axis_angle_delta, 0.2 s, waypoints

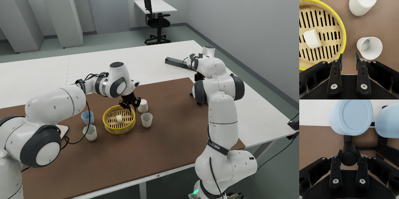R 673 -683 82, 1 -1 -100, -100 -4 -1, 36. L 500 -112 152, 0 -17 -99, -23 -96 17, 29. Camera -213 -11 897, 71 -21 -68, -28 -96 0

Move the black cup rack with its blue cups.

right position: 0.2 4.9 2.5; rotation: 0.73 -0.68 -0.06 0.4; gripper: 0.0
left position: -2.1 9.3 3.3; rotation: 0.39 0.91 0.15 1.2; gripper: 3.0
